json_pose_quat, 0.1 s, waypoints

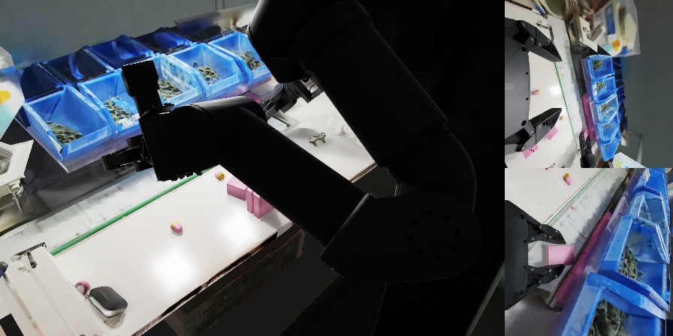R 420 -80 24, 58 40 -71, 57 -82 0, 50. L 264 333 211, 78 -21 -59, -27 -96 0, 108. Camera -351 632 692, 57 -53 -62, -69 -73 -1
{"right": {"position": [0.420, -0.080, 0.024], "rotation": [0.114, -0.883, -0.273, -0.365], "gripper": 0.050}, "left": {"position": [0.264, 0.333, 0.211], "rotation": [0.059, 0.883, -0.122, 0.450], "gripper": 0.108}}

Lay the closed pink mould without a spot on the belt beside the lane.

{"right": {"position": [0.419, -0.078, 0.023], "rotation": [0.115, -0.883, -0.272, -0.364], "gripper": 0.080}}
